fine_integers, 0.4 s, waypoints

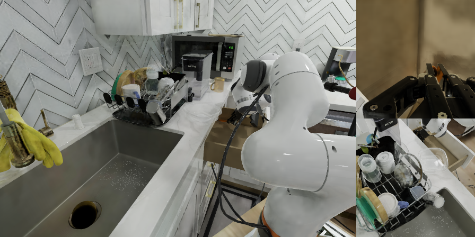R 655 -507 -167, 68 -2 -73, -49 73 -48, 13. Camera -103 368 426, 75 -47 -46, -53 -85 0
65451,-50686,-16671,-8845,22528,-3722,1257

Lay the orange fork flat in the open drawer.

65515,-50510,-17705,-8768,22582,-4134,2653
